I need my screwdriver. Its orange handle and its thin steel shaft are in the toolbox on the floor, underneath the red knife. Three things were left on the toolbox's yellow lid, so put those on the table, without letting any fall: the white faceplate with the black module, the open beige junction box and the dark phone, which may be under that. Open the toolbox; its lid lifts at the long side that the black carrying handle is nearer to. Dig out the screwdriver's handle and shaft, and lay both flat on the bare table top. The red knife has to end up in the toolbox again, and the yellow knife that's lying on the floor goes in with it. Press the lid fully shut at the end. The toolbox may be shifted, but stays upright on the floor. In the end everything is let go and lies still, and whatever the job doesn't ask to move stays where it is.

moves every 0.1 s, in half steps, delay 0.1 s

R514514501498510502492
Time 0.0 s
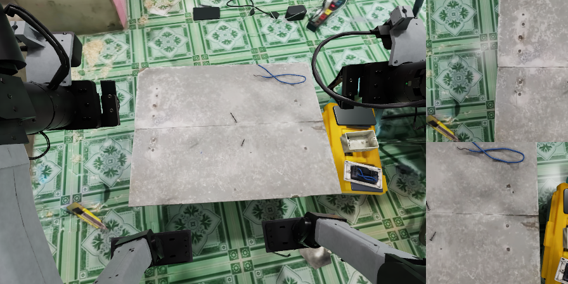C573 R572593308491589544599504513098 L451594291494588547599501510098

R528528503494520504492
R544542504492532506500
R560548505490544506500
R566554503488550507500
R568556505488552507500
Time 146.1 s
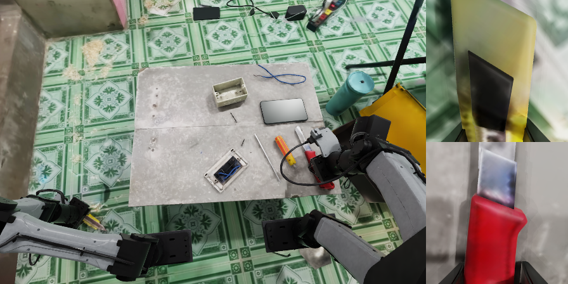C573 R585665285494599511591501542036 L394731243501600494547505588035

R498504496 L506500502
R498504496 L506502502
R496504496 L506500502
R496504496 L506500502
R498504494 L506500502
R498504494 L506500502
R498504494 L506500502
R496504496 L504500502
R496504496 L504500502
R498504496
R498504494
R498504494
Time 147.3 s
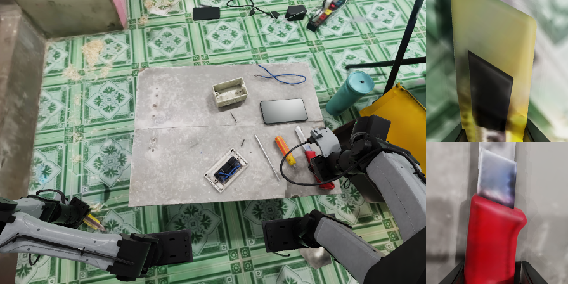C573 R585665285494599511591501542036 L394731243502600494548504587035

R498482496 L502468504502502500490
R496460494 L502434506502504500490
R506434502500498498490 L500388510502508500490
R519414523508498492490 L479354517504512508490
R534400540515496489490 L465338522505514514490
R540398534513496489490 L471338521505514512490
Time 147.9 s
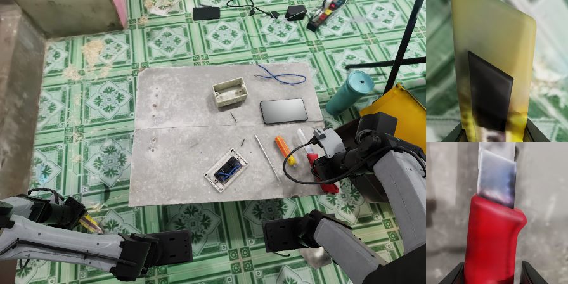C573 R585654282493600506591503541036 L395709243505600493552503585035

R552426533513494489490 L485364517504512510490
R560454533513492489490 L489386517504512508490
R563474527508490490490 L495398516504512506490
R549482522504488492490 L493424516504510506490
R551482529506488490490 L483418521505510512490
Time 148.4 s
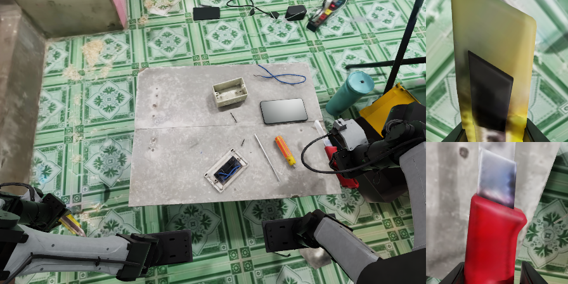C573 R594650285497600508591500541036 L396691243506600494556502583034

R557484531508488490490 L483406523503510512490
R567484531508490490490 L481390525505510512490
R553484525506490490490 L471408525505508516490
R553486527506490490490 L481412529507510516490
R559488529506490490490 L500412532506512510490
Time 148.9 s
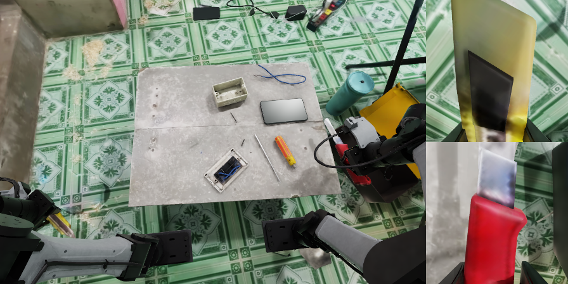C573 R602651287499600509590497543036 L396677245506600494560502580034

R569492531506492490490 L508400536506516510490
R555488525506492490490 L492416534507512514490
R555488525506490490490 L504422538507512516490
R561488527506490490490 L524428541505514512490
R571492529506490490490 L540422550506518510490
